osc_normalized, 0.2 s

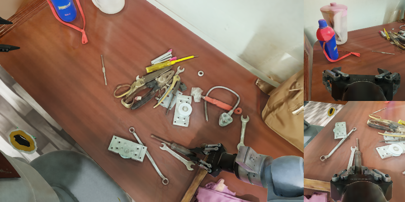R 406 -202 17, -19 67 -72, 96 27 0, 20. L 297 452 144, 74 -29 -61, -40 -92 -4, 103. Camera 228 -202 751, 29 26 -92, 67 -74 0

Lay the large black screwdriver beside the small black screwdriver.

[-0.004, 0.003, 0.079, 0.000, 0.000, 0.000, 1.00, 0.000, 0.000, 0.000, 0.000, 0.000, 0.000, -1.00]
